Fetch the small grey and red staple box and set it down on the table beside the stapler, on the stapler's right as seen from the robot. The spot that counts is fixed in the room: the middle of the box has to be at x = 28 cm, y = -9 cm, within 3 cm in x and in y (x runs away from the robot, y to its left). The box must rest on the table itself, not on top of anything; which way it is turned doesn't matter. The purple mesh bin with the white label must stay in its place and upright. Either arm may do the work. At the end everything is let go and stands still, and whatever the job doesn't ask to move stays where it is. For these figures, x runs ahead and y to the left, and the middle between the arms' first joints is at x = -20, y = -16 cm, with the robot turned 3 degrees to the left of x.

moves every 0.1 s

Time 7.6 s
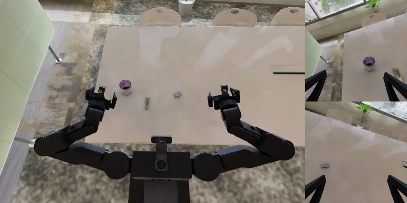C561 R578689372502537593596474509099e640700297 L429686374504533594594532485099e362700304

R495507506498496498500
R489515512495492495500
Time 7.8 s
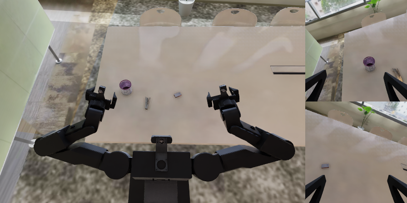C561 R577689372499537593595470513099e640700297 L429686374504533594594532485100e362700304

R487525519491490494493
R486528523490488493493
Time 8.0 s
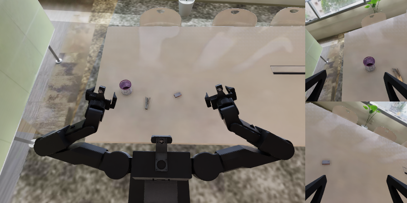C561 R575692374496540592592466518097e640700297 L429686374504533594594532485100e362700304

R489523518491491496500
R488522519491491496500
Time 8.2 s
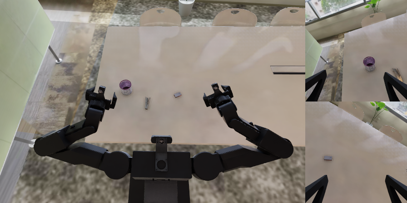C561 R573697378492546589589464527092e640701299 L429686374504533594594532485100e362700304

R484525522491488493500e496495517
R487524519492491496500e496494516
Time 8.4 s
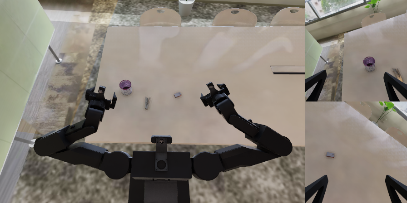C561 R569703382487552585583460538092e639700302 L429686374504533594594532485100e362700304

R488521518492492495493
R485521520492488493493
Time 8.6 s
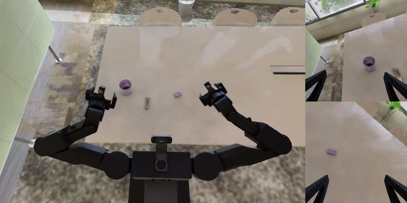C561 R567706385484555582578457545087e638699304 L429686374504533594594532485100e362700304

R486519519493491496500
R488522519492492496500
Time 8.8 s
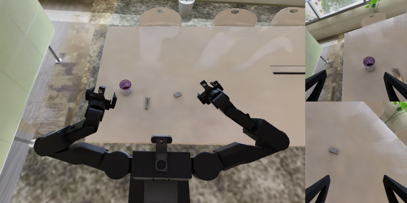C561 R565709388481559578573455551085e637699308 L429686374504533594594532485100e362700304

R485528520491488493500
R487523519492491496500
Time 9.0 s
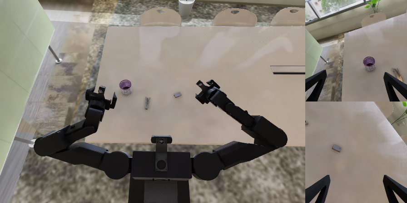C561 R562713391478564573566454560085e636699312 L429686374504533594594532485100e362700304

R488524519491492496493
R487527520491489493493
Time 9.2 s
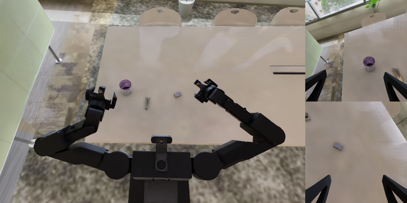C561 R560717394476568569559454566080e635699315 L429686374504533594594532485100e362700304

R486524518492492495500
R487525518492492495500
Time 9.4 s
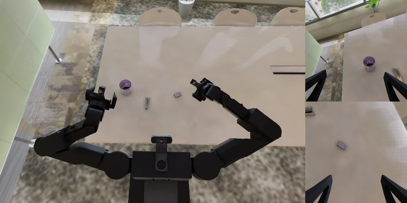C561 R558721397475573564553455572078e632699321 L429686374504533594594532485100e362700304

R487527519492489493500
R488524518493492495500
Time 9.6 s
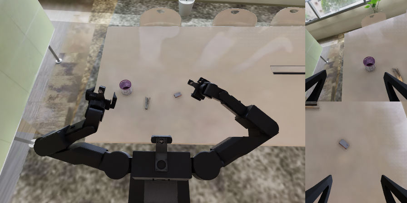C561 R555726400474577559545456578078e630699325 L429686374504533594594532485100e362700304

R487525518492492495494
R487529518492489493494
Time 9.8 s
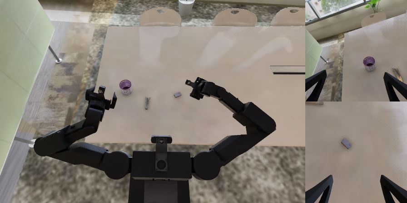C561 R554728401474579555539457581076e629699328 L429686374504533594594532485100e362700304

R488524518493492495500
R488526517492492495500e481497526
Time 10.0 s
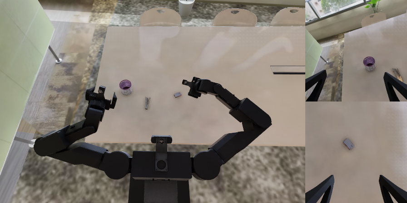C561 R551734405474584548529460587072e625699334 L429686374504533594594532485100e362700304

R488529517491489493500e478496529
R488523517493493494500
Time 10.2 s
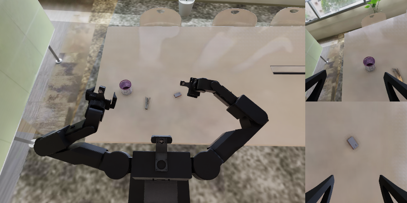C561 R549740408475588541521464591072e621698338 L429686374504533594594532485100e362700304

R487520517494492494493
R489527516493488492493
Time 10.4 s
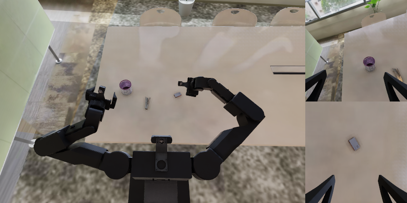C561 R548744410477590536511466593067e618698343 L429686374504533594594532485100e362700304

R489523517494493495500
R487525516493493495500
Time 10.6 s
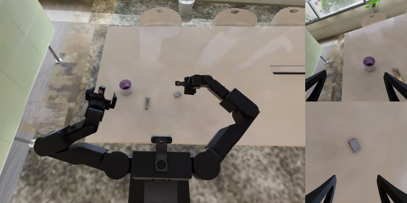C561 R546746412478592533506468594065e614698347 L429686374504533594594532485100e362700304

R490532514491489492500
R490529514493493494500
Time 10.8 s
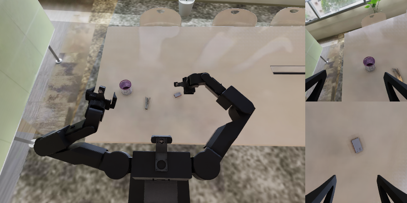C561 R544752415482595525495473596065e608698352 L429686374504533594594532485100e362700304

R488530512493493495493
R491533511492489492493
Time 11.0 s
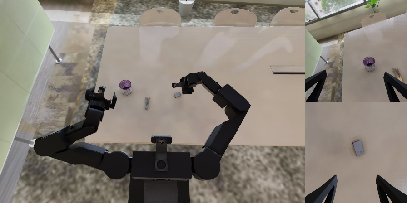C561 R543757417484597520487478597060e603699356 L429686374504533594594532485100e362700304

R492529512493493494500
R487529509493493495500
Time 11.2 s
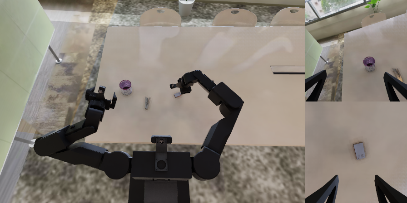C561 R541762418487598515479482596058e597701360 L429686374504533594594532485100e362700304

R494528507493492494500
R494530509493494494500
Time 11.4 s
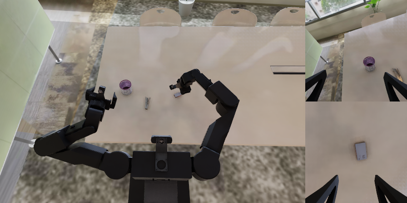C561 R541767420492599511473487595058e593702363 L429686374504533594594532485100e362700304

R492521504495496497500
R494516502496497498500
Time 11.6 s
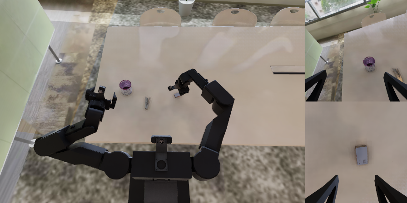C561 R541770421494600508470491595058e589704365 L429686374504533594594532485100e362700304

R498515502497496497500
R494517502496496498500
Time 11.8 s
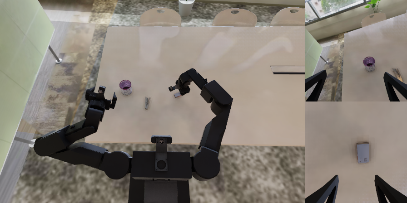C561 R542772421497600506467493594058e587705366 L429686374504533594594532485100e362700304

R490516499496496499500
R492512501497498499500e485499506
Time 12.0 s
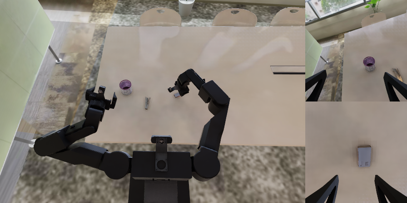C561 R541774421498600504465495593058e585707367 L429686374504533594594532485100e362700304

R493511500498498499500e486497505
R497509501498497497500
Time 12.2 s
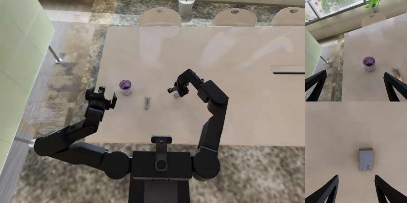C561 R541777421499600502463498593058e582706368 L429686374504533594594532485100e362700304

R494506501498497498500
R494506502
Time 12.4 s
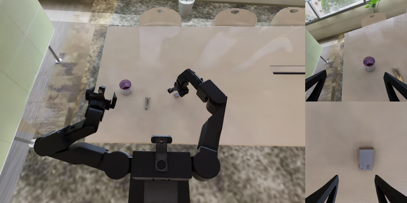C561 R541778421500600501462499592058e581706368 L429686374504533594594532485100e362700304

R492505500
R494505499e494498502
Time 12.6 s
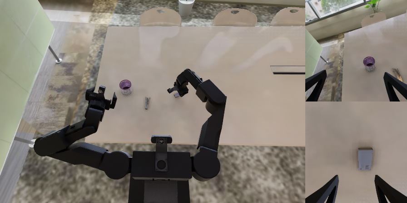C561 R540778421500600501462499592058e580706369 L429686374504533594594532485100e362700304

R494505498e494498502
R497503499
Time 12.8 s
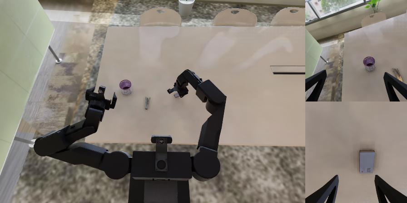C561 R541779421500600500462500592058e580706369 L429686374504533594594532485100e362700304

R494498500
R493498500
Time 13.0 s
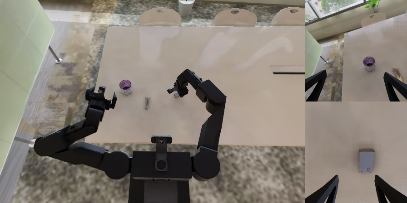C561 R541779421500600501462500592058e580706369 L429686374504533594594532485100e362700304

R494499500
R496500500
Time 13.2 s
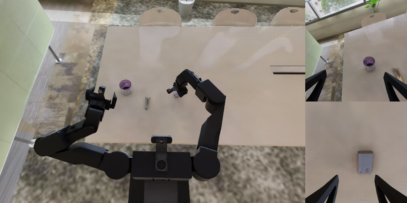C561 R540779421500600501461499592058e579706369 L429686374504533594594532485100e362700304

hold
hold
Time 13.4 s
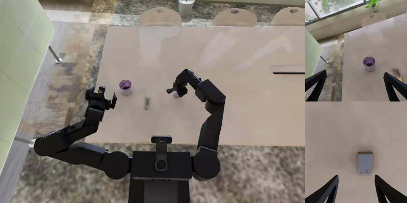C561 R539779421500600501461499592058e579706369 L429686374504533594594532485100e362700304

hold
R500502503
R499504505500499500500
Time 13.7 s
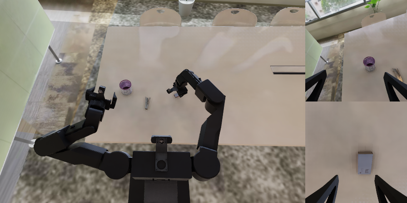C561 R540779422501600501460499592058e579706369 L429686374504533594594532485100e362700304

R499505505
R496507503e491499503
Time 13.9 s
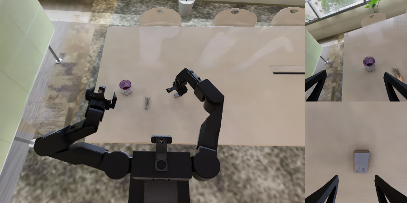C561 R539779423499600501460499592058e577706370 L429686374504533594594532485100e362700304

R499510503e490497503
R503507503
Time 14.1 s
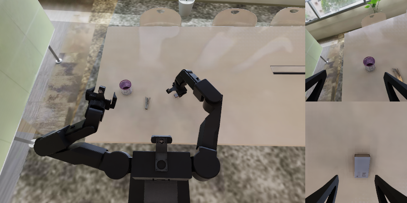C561 R538781423500600500460500591058e575706370 L429686374504533594594532485100e362700304

R501503505
R501505505
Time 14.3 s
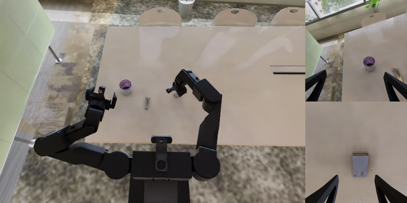C561 R539781424501600501460499592058e574706371 L429686374504533594594532485100e362700304

R499506503e490495502
R498508501e489494502
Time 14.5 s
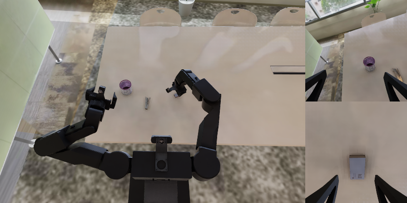C561 R538783425499600500460499592058e573705371 L429686374504533594594532485100e362700304

R503508501
R500505503
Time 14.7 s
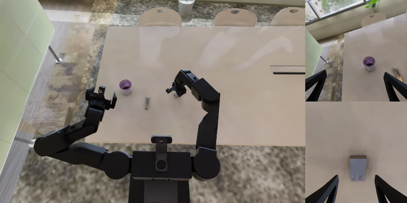C561 R538784425500600500460499592058e571705371 L429686374504533594594532485100e362700304

R500506502
R501509501e492498502
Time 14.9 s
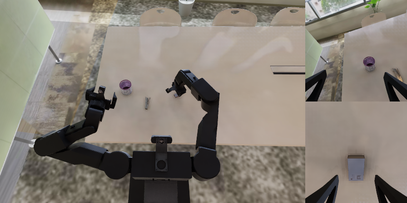C561 R538784426499600501460499592058e570705371 L429686374504533594594532485100e362700304

R501510500e491496502
R504508499
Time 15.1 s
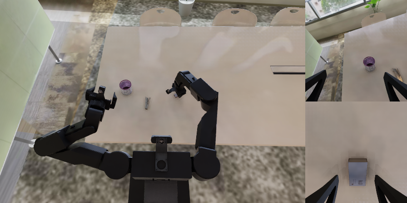C561 R538787426500600500460500592058e569704372 L429686374504533594594532485100e362700304

R501505501
R500505500
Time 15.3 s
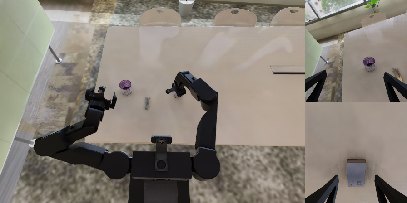C561 R538787426500600501460499592058e569704372 L429686374504533594594532485100e362700304

R500508500
R501510500e492500501
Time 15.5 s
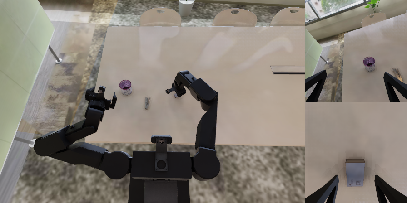C561 R538788426499600501460498592058e568704372 L429686374504533594594532485100e362700304

R501511498e492499502
R503510497
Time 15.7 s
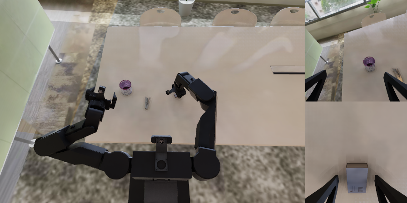C561 R539791426500600500460500592058e567704372 L429686374504533594594532485100e362700304

R500505500
R499507500
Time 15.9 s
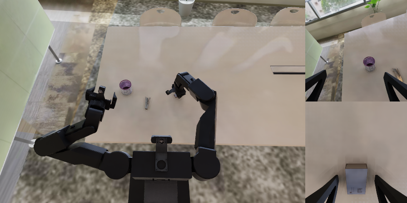C561 R538791426500600501460499592058e566704372 L429686374504533594594532485100e362700304

R499510499
R501512499
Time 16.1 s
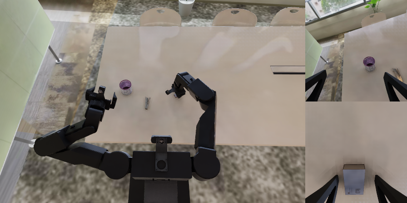C561 R538791427500600501460498592058e566704372 L429686374504533594594532485100e362700304

R502514497
R500500500500500500500
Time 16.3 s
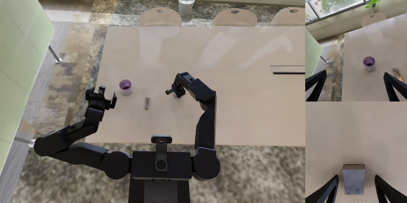C561 R538791427499600501460499592058e566704372 L429686374504533594594532485100e362700304

hold
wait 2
R500499500500500500494
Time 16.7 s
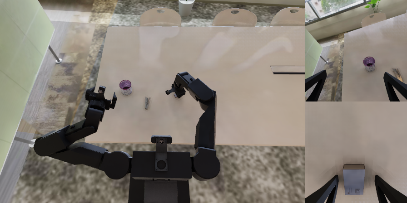C561 R538791427499600501460499592057e566704372 L429686374504533594594532485100e362700304

R500498500500500500494
R500498500500500500489
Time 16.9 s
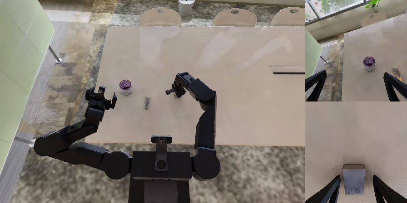C561 R538791427500600501460499592050e566704372 L429686374504533594594532485100e362700304

R500498500500500500489
R500498500500500500489
